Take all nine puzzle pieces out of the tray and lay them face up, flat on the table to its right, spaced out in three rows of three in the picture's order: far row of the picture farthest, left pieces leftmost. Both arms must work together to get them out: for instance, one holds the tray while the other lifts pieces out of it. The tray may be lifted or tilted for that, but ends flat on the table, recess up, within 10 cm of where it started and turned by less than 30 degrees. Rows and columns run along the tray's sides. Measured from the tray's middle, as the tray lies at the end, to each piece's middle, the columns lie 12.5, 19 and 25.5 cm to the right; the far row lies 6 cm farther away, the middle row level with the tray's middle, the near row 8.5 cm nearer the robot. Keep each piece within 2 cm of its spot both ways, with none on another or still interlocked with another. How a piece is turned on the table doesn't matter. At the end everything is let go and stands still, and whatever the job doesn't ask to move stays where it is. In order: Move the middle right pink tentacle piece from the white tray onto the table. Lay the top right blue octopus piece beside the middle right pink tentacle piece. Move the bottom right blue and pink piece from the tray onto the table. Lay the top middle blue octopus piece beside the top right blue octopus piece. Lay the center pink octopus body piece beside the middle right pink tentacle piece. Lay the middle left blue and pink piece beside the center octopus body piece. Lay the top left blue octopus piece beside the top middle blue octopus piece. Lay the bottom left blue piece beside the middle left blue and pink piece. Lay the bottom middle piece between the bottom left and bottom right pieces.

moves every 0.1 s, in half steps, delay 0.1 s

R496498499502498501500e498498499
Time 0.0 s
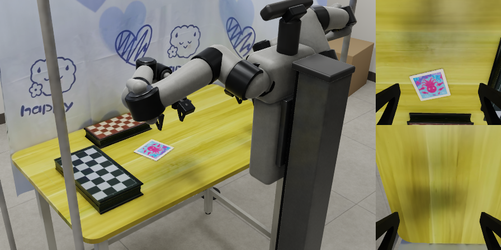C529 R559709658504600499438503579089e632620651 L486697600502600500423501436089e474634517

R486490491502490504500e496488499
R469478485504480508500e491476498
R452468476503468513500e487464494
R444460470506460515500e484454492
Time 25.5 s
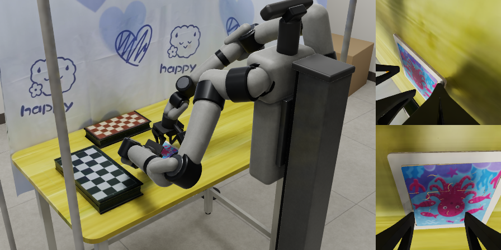C529 R479739636483598513424495436055e556634641 L474741614528566570453573450000e497683514

R502506504 L516540477488500498500
R500504500 L516540477488500498500
L516540477488500498500
L516540477488500498500
R500504500 L516540477488500498500
L516540477488500498500
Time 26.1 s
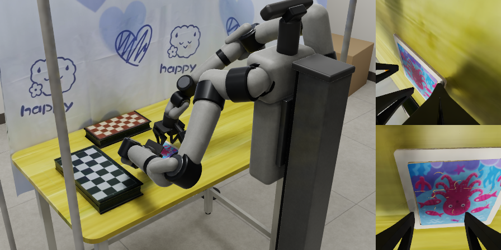C529 R479739637483598512424494436055e556634642 L474741614528566570453573450000e497683514

L516540477488500498500
L516540477488500498500
L516540477488500498500
R500506503500498500500 L516540477488500498500
R502510504 L516540477488500498500
R502512501 L516540477488500498500
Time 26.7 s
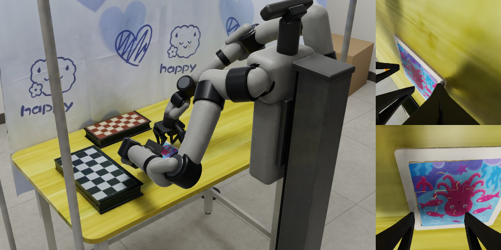C529 R479740638482598512424494436055e556634642 L474741614528566570453573450000e497683514

R501510496 L516540477488500498500
R501508493 L515542476488500498500
R502506488 L516540477488500498500
R503506487 L516540477488500498500
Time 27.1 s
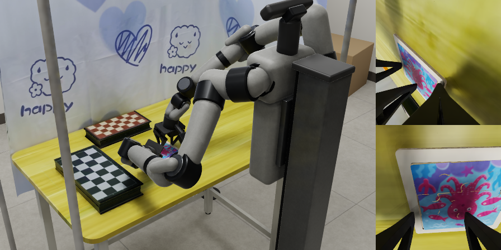C529 R479741638482598512424494435055e556635641 L474741614528566570453573450000e497683514

R507506482 L516540477488500498500
R507506482 L515540476488500498500
R508506478 L516540477488500498500
R509504476 L516542477488500498500
R509504474 L516540477488500498500
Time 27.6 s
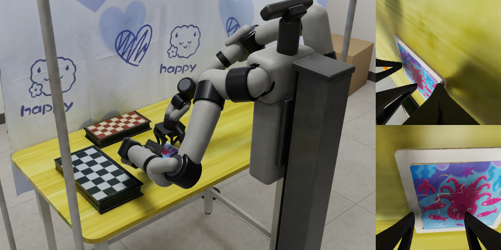C529 R479741638482597514424495436055e556635641 L474741614528566570453573450000e497683514

R508506478 L516540477488500498500
R507506482 L515540476488500498500
R506504484 L516540477488500498500
R507504485 L516540477488500498500
R507504485 L515542476488500498500
R507504485 L515540476488500498500
R506504487 L516540477488500498500
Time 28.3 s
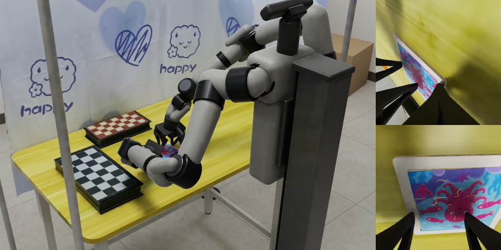C529 R479741636481597513424494435055e556635642 L474741614528566570453573450000e497683514

R505504488 L516540477488500498500
R505506488 L515540476488500498500
R505504488 L516542477488500498500
R505504491 L516540477488500498500
R503504490 L515540476488500498500
R503506487 L515540476488500498500
R501506486 L515540476488500498500
R503506484 L516542477488500498500
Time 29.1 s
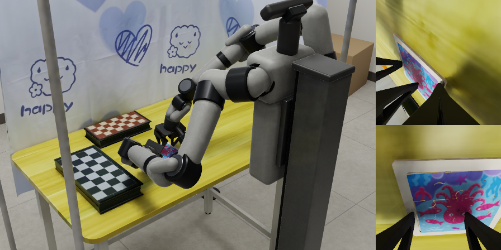C529 R480741636482597513424495436055e556635642 L474741614528566570453573450000e497683514

R502506481 L515540476488500498500
R504506480 L515540476488500498500
R502506481 L516540477488500498500
R502506481 L516540477488500498500
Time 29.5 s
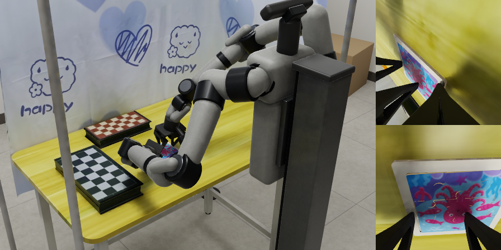C529 R480741636482597514423495436055e556635642 L474741614528566570453573450000e497683514

R502506481 L515540476488500498500
R502506481 L515540476488500498500
R502506481 L516542477488500498500
R502506481 L515540476488500498500
R502506481 L515540476488500498500
R504506483 L515540476488500498500
R504506480 L516540477488500498500
R503506477 L515542476488500498500
R503506474 L515540476488500498500
R504506473 L515540476488500498500
R503506471 L515540476488500498500
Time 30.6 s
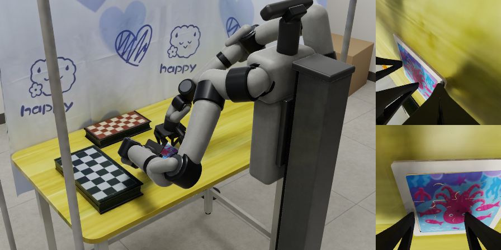C529 R480741635482597515423495436055e556635642 L474741614528566570453573450000e497683514

R503506471 L516540477488500498500
R504506473 L515540476488500498500
R503506474 L515540476488500498500
R503506474 L516540477488500498500
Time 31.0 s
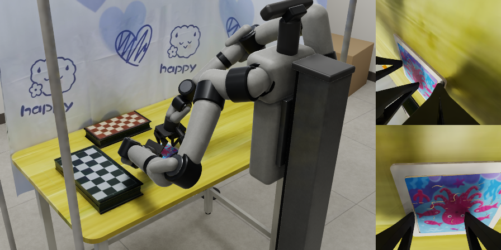C529 R480741635482597515423495436055e556635642 L474741614528566570453573450000e497683514

R502506476 L515542476488500498500
R503506477 L515540476488500498500
R503506477 L515540476488500498500
R502506478 L515540476488500498500
R502506478 L515540476488500498500
R502506476 L515540476488500498500
R503506474 L515542476488500498500
R503506471 L515540476488500498500
R504506470 L515540476488500498500
R504506470 L515540476488500498500
R504506470 L515542476488500498500
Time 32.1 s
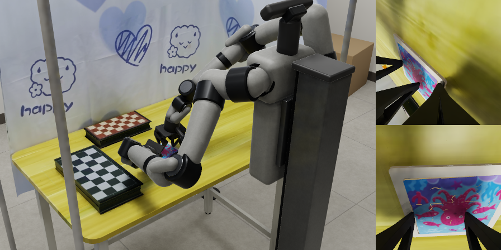C529 R480741634482597515423495436055e556635641 L474741614528566570453573450000e497683514

R501504477 L515542476488500498500
R501504477 L515542476488500498500
R501504477 L515540476488500498500
R501504477 L515540476488498498500
R501504477 L515540476488498498500
R501504477 L515540476488500498500
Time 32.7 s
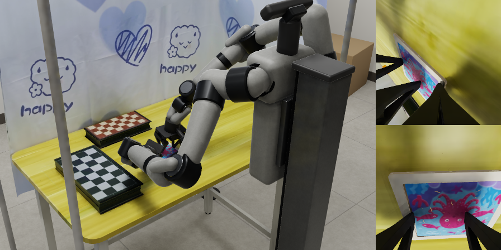C529 R480741633482597515423496436055e556635641 L474741614528566570453573450000e497683514

R501504480 L515542476488500498500
R501504480 L515540476488500498500
R498500490497500500500 L515540476488500498500
R496494502 L515540476488500498500
R493490502 L515540476488500498500
R491486505 L515540476488500498500
R491484508 L515540476488500498500
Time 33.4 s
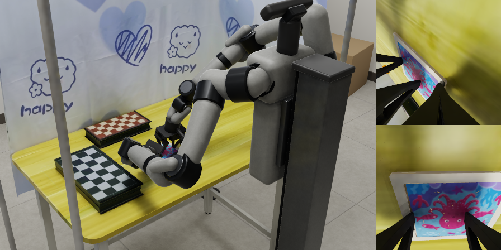C529 R481741633483598514424496436055e556635641 L474741614528566570453573450000e497683514

R490480510 L515540476488500498500
R488480508 L515540476488500498500
R485478509 L515540476488500498500
R488482508 L515540476488500498500
